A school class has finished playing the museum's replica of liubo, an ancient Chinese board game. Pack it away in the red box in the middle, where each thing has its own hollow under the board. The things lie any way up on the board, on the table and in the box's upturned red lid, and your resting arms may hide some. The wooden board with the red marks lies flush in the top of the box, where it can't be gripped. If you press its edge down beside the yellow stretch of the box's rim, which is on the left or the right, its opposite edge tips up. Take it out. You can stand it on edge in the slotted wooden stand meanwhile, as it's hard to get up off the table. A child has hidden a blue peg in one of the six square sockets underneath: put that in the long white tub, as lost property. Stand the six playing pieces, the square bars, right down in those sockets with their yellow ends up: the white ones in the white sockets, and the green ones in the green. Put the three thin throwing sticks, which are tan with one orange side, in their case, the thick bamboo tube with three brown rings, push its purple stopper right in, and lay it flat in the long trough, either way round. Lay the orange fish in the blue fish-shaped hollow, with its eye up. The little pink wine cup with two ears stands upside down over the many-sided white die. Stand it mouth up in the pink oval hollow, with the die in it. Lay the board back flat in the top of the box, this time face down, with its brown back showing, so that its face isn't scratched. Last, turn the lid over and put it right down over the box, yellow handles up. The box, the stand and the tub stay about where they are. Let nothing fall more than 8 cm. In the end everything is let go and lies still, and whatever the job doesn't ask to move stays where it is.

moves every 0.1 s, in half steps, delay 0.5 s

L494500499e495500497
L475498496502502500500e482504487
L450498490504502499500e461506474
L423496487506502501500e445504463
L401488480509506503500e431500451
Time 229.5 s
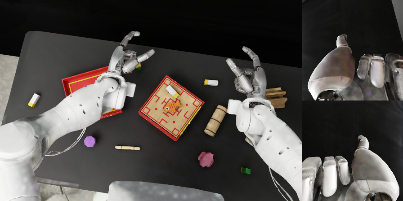C579 R565711323431502572440443444096e604665207 L494722337590510543458550576097e416669248

L384482475512508508500e421492438
L371474469513510516500e417482429
L363466460514512524500e416468425
L364460454518516532500e420452422
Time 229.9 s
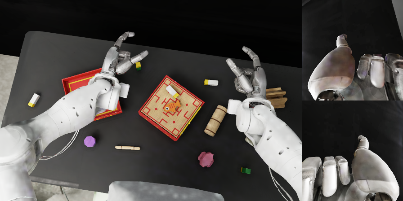C579 R565711323431502572440443444096e604665207 L487721336590509542459548577097e410670244

L372454449517520540500e428440425
L385450444514522546500e437426430
L399452442511524553500e449416438
L416454445507526556500e461414450
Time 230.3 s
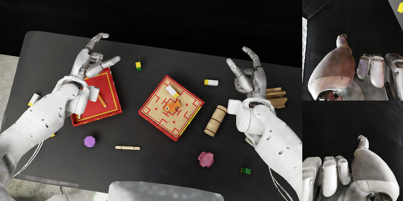C579 R565711323431502572440443444096e604665207 L459714329592514535462535586097e393665230

L433462451505526554500e475418462
L447466460504524550500e485426472
L460466470503520542500e492438479
L472478478501516532500e496450489
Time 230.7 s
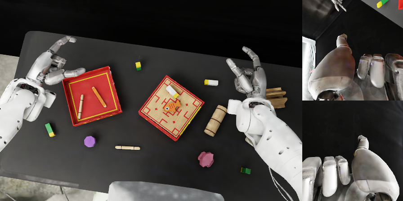C579 R565711323431502572440443444096e604665207 L438705319589537524468515594097e380654217

L485500482497510521500e499468496
L494504491497504507500e500488498
hold
hold
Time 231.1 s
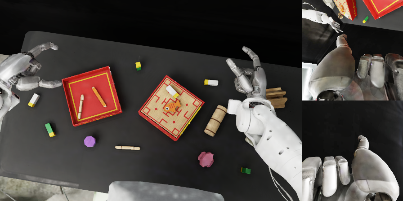C579 R565711323431502572440443444096e604665207 L424695309570570511485500599097e375637209

hold
hold
R500494500501498496500e502494502
R502480498506490487500e511480502
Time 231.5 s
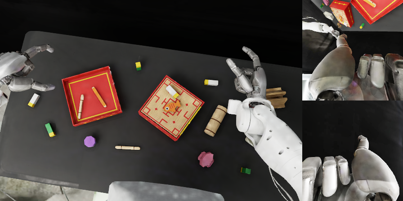C579 R565711323431502572440443444096e604665207 L422695307564576507490500599097e375632208

R507464493509482472500e522460500
R514454485511474460500e532440499
R524450476512470451500e537426492
R541452465511468445500e539416481
R558462449506468442500e539412469
R572472437502472443500e537414455
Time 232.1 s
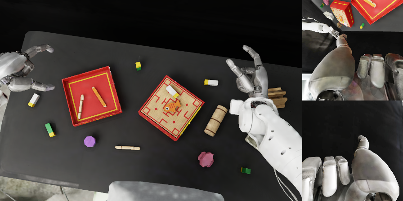C579 R565709323427506568439449439096e605661207 L422695307564576507490500599097e375632208

R583484425499476447500e533422444
R587494414496480452500e528432436
R582502411495484456500e523446431
R572508413492486465500e517462432
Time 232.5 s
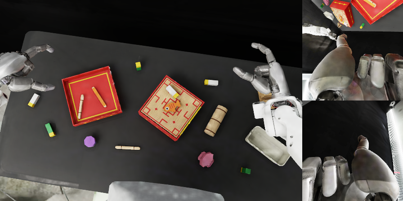C579 R573699314420535549443481420096e614644203 L422695307564576507490500599097e375632208

R557512419491490473500e512474437
R541514432493492481500e507484448
R528512451496494489500e505494461
R513506471497496494500e502498475
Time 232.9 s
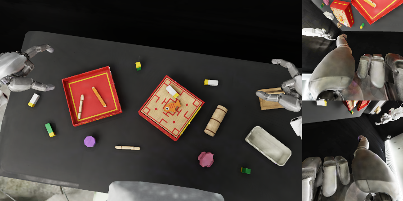C579 R588699298430562536452497412096e619631193 L422695307564576507490500599097e375632208

R504502489e500498490
hold
hold
hold
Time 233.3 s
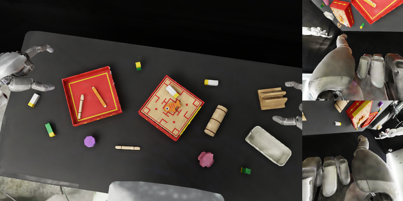C579 R599703282440576527458499409096e622626181 L422695307564576507490500599097e375632208

hold
L504506497e500504500
L517526493496502501500e501520504
L535550490492508501500e504544511
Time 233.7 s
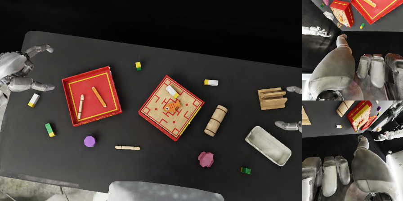C579 R600703279441577525460499409096e622626179 L422695307564576507490500599097e375633208

L558572486488514502500e508566521
L587582485489518504500e518580532
L614592481489526508500e527590542
L642592478490534512500e542592558
L665578480494540515500e559586573
L679562482504544522500e575574585
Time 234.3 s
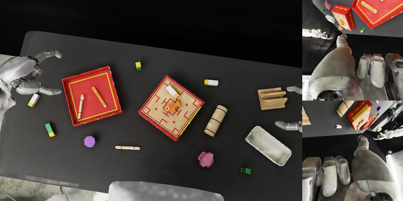C579 R600703279441577525460499409096e622626179 L429705304563577498496506600097e376642211

L684544483511548527500e588558590
L678524488520552531500e599538595
L667506494528550536500e605518594
L650492499535546537500e605500583
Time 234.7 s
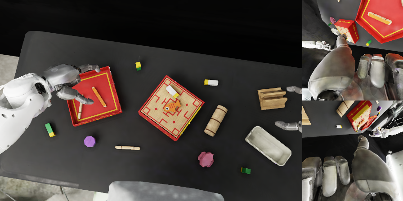C579 R600703279441577525460499409096e622626179 L453723300555581481515513598097e383657220

L629480504540542534500e602488572
L607472508540536530500e589478558
L583470510537528524500e576476544
L563472510529520517500e558478531
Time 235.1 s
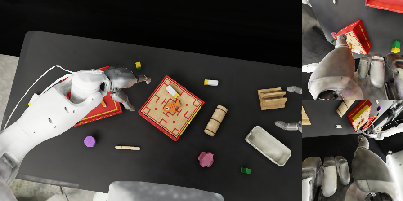C579 R600703279441577525460499409096e622626179 L494732296522595476550510586097e404667240

L536484506518510511500e533486517
L513492504507504505500e513494506
hold
hold
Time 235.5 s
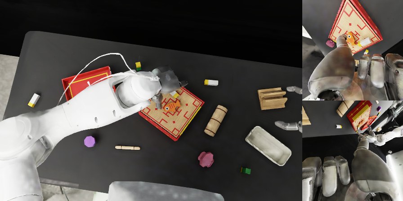C579 R600703279441577525460499409096e622626179 L514728297498600498568503573097e420666252

hold
hold
L500510500500500500484
L500520500500500500484
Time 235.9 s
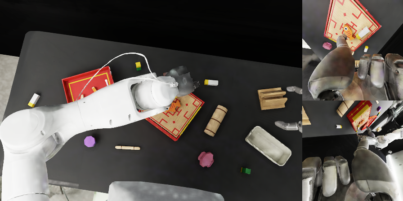C579 R600703279441577525460499409096e622626179 L521725298491599509573500568097e427663256

L500524498500500500478
L500522500500500500485
L500522500500500500479
L502522498500502500486
L502524498500502500480
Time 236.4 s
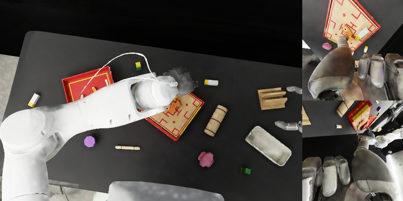C579 R600703279441577525460499409096e622626179 L521727298491599509573500568084e427663256

L500526500500500498486
L500528498500500498495
L502528498
L502522498e509498503
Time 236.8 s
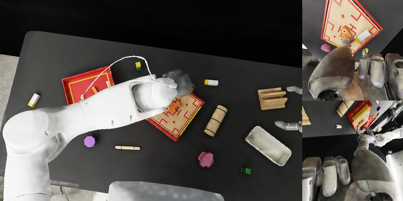C579 R600703279441577525460499409096e622626179 L521731298491599509573500568052e428665255

L502514498e507494505
L500508502
L500506502500500500466
L500502500500500500466
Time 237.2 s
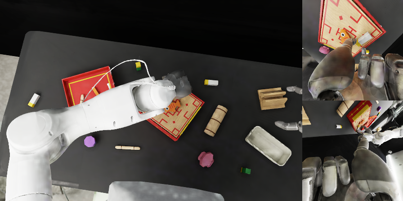C579 R600703279441577525460499409096e622626179 L520737298492599509573500568034e429667255

L502500498500500500488
L502500500500500500488
L500500500500500500488
L500488500
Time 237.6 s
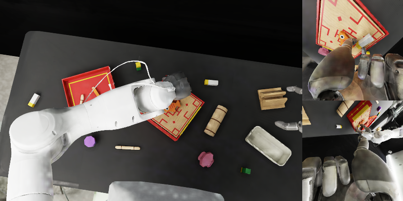C579 R600703279441577525460499409096e622626179 L521740298492599509573500568024e430667255

L500476500
L500472500
L500472500
L498472502
L498476502
L500476502
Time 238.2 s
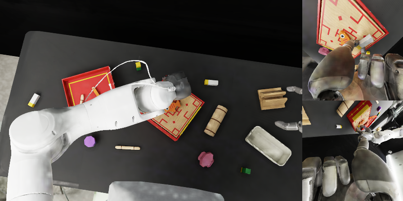C579 R600703279441577525460499409096e622626179 L521738298492599509574500568014e430666255

L500472500
L500470500
L498472502
L500472502
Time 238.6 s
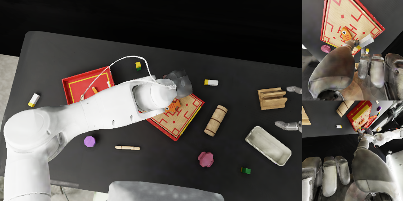C579 R600703279441577525460499409096e622626179 L521732298492599509574500568014e428664256

L500476500
L500488500
hold
hold
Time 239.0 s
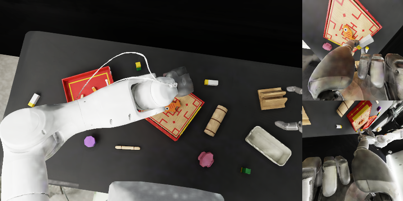C579 R600703279441577525460499409096e622626179 L521727298492599509574500568014e427662256

hold
L491508510500498500490e496502499
L466532528502492498490e485506492
L433560550501488494490e469510485
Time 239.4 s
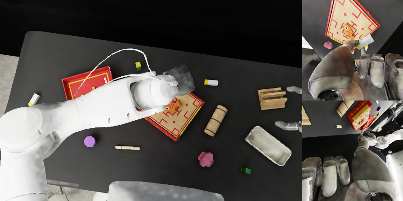C579 R600703279441577525460499409096e622626179 L521723298492599509574500568014e426661257

L400582566503484493490e458512481
L375590566505484495490e453512475
L362590558506484497490e453512474
L364578546506486499490e457510475
L385560530506492499490e466506479
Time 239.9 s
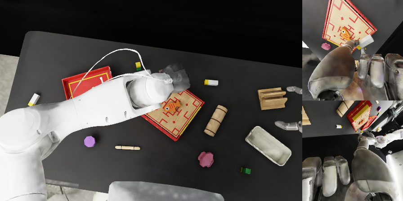C579 R600703279441577525460499409096e622626179 L516728302493599509571498570014e424661256

L427536514e479504485
L470514505e491502493
L496502501
hold
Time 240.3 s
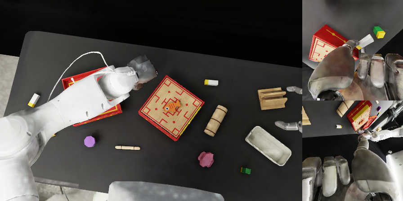C579 R600703279441577525460499409096e622626179 L490746316495599513562493578014e415664251

hold
hold
L500510500
L500518500
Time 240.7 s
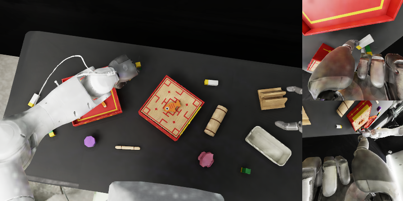C579 R600703279441577525460499409096e622626179 L477752319495599514560491580014e412665249

L502522498498500502490
L502520498496500503490
L502516498
L500514498
L500512498
L502512500498502500490
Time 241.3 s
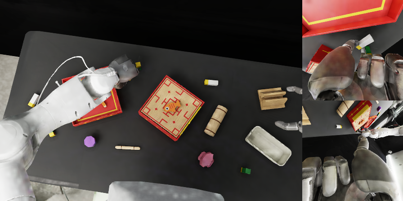C579 R600703279441577525460499409096e622626179 L477754319495599514560491580014e412666249

L502508500498502500519
L502502498500500500519
L500500498500500500515
hold
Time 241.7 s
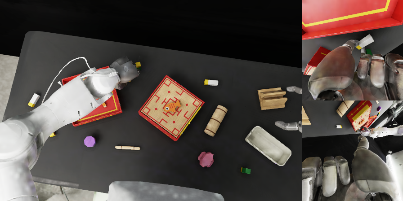C579 R600703279441577525460499409096e622626179 L477757319494599513560493580014e415667249

hold
hold
hold
hold
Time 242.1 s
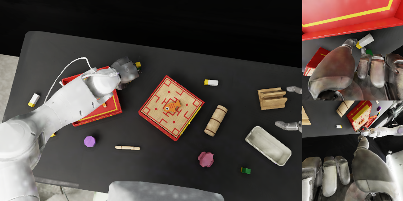C579 R600703279441577525460499409096e622626179 L477758319494599513561494579027e415667249

hold
L500488500
L500476500
L500472502
L498476502
L498486502
L500496502
hold
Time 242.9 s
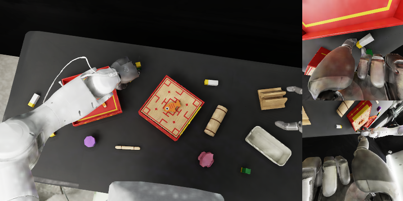C579 R600703279441577525460499409096e622626179 L477757318494599512561494579029e415667249

hold
R492506501497496496500e499498506
R469522507491486485500e497496529
R440544516483472470500e490494561
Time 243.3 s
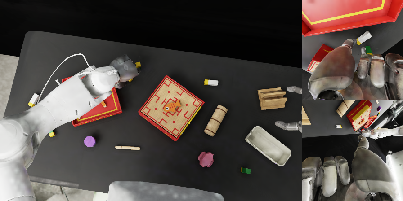C579 R600703279441577525460499409096e622626179 L477753319494599512561494579029e413665249

R410562521477460461500e481498590
R386578521478452453500e468508611
R366586521483448448500e455522619
R346586522491444447500e442538622
R331578521500444451500e428554616
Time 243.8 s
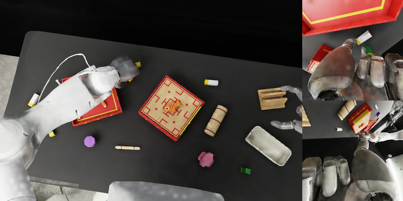C579 R595706281446583517467498406096e621626184 L477753319494599512561494579029e413665249

R323564518510450462500e420562601
R324546514515458471500e418564581
R337528505519466479500e425560561
R370514500516474489500e440548541
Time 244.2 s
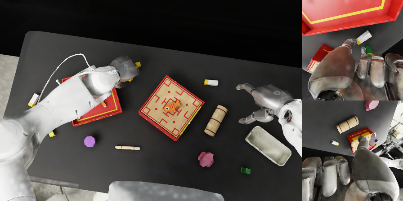C579 R571722286479597491500491400096e613628206 L477753319494599512561494579029e413665249

R420506497509486494500e463528522
R469502499504496497500e485512509
R494500501
hold
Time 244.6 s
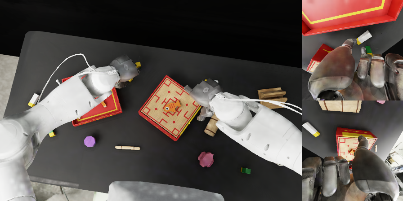C579 R536734290509600498531495405096e598640225 L477753319494599512561494579029e413665249

hold
hold
R500502500500500500484
R500504500500500500484
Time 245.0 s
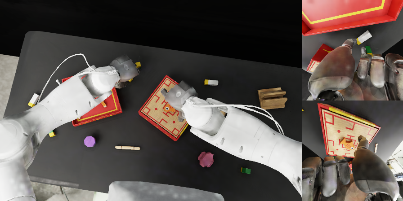C579 R521735290513599505539500408096e591646230 L477753319494599512561494579029e413665249

R498506502500500500477
R498506502500500500484
R498508500500498500477
R498508500500498502485
R498508500500500502477
R500510500500500500485
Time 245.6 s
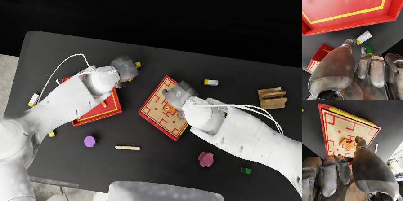C579 R522735290513599505539500408074e591646230 L477753319494599512561494579029e413665249

R500512500500500500495
R500514500
R498514500
R498510498
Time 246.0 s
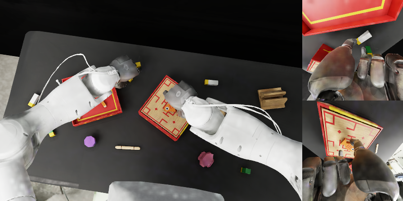C579 R521737291512599505540500408040e590647231 L477753319494599512561494579029e413665249

R498508498
R500510500
R500506500500500500482
R500502498500500500482
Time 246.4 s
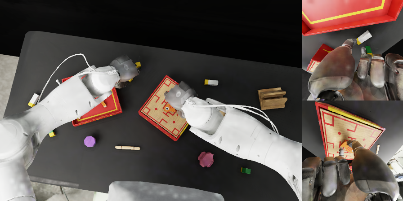C579 R522739291512599505539500408027e590648231 L477753319494599512561494579029e413665249

R500500498500500500493
hold
hold
hold
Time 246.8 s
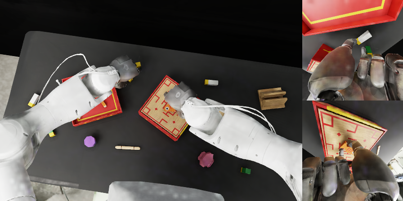C579 R521741291512599505540500408023e589649231 L477753319494599512561494579029e413665249

R500504500
R500506500
R500504500500500500491
R500504500500500500491
